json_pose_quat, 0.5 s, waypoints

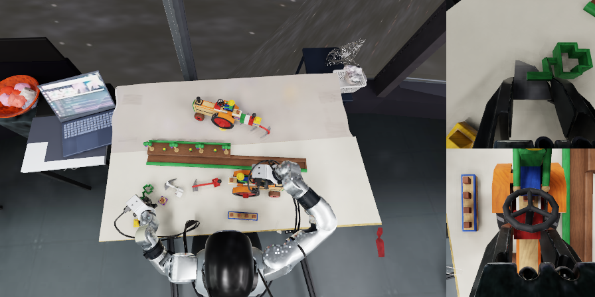R 286 -123 158, 3 50 -87, 99 -10 -2, 25. L 239 368 46, 61 46 -65, 62 -78 2, 35. Camera 77 4 1031, 37 1 -93, -3 -100 -2
{"right": {"position": [0.286, -0.123, 0.158], "rotation": [0.179, -0.718, -0.646, -0.185], "gripper": 0.025}, "left": {"position": [0.239, 0.368, 0.046], "rotation": [0.127, -0.856, -0.303, -0.399], "gripper": 0.035}}

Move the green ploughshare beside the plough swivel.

{"right": {"position": [0.288, -0.121, 0.158], "rotation": [0.174, -0.715, -0.649, -0.193], "gripper": 0.012}, "left": {"position": [0.232, 0.371, 0.039], "rotation": [0.128, -0.854, -0.312, -0.395], "gripper": 0.022}}
